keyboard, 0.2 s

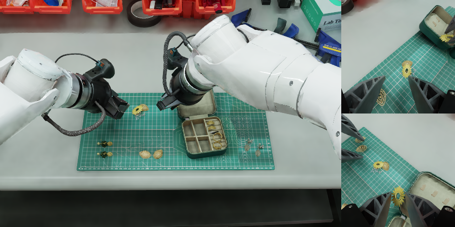R 12 777 575, -30 90 31, 75 2 66, 21. L -118 794 591, 46 78 44, 69 0 -72, 36. Camera 850, 0 82 57, 100 0 0

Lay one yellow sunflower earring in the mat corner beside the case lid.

R> d17 r1 s2 e4 x3 L> d10 f4 e1
